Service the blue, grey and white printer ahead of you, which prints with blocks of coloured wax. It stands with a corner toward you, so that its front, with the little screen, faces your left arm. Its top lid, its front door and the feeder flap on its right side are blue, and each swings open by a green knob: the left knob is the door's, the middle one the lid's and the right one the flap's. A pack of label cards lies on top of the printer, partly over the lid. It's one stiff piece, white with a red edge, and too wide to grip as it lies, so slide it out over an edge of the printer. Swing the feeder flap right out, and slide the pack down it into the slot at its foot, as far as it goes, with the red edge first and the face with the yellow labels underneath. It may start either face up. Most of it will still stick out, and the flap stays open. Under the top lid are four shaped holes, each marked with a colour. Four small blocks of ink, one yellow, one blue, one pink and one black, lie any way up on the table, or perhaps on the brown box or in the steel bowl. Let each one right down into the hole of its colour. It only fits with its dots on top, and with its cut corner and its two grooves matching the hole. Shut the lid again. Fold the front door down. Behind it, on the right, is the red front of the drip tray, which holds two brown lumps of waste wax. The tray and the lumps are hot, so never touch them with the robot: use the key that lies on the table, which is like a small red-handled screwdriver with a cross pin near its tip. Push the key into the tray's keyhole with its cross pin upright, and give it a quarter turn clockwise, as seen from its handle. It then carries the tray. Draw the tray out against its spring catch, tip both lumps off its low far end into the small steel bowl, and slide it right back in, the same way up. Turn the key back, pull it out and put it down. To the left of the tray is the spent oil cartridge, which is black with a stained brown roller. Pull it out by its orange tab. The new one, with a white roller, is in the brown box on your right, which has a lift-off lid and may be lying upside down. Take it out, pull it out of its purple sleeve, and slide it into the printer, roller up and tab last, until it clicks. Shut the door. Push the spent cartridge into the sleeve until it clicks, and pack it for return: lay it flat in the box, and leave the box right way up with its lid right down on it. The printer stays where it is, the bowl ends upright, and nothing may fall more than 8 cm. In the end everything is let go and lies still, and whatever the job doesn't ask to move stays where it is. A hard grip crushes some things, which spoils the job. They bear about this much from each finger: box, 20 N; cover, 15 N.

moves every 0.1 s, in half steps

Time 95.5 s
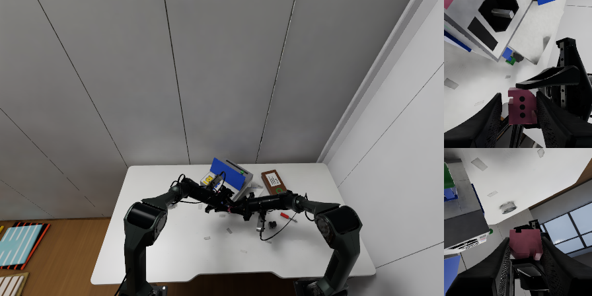C549 R511711346411546509471461412034 L512712349580559494559421518037

hold
hold
L500498500500500500481
L500498500500500500481
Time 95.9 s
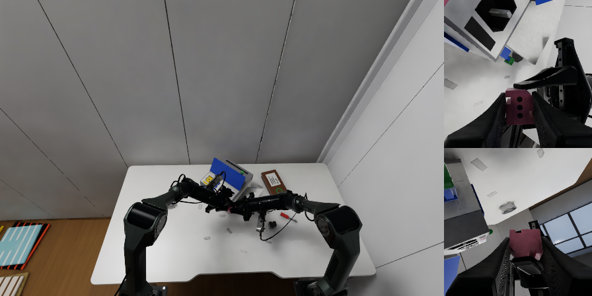C549 R511711346411546509472461412034 L513712349581559494559421518028

L499500502500500500490
L497502501500500500491
L497502501500500500491
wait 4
R500500500500500500515
R502500501500500500515
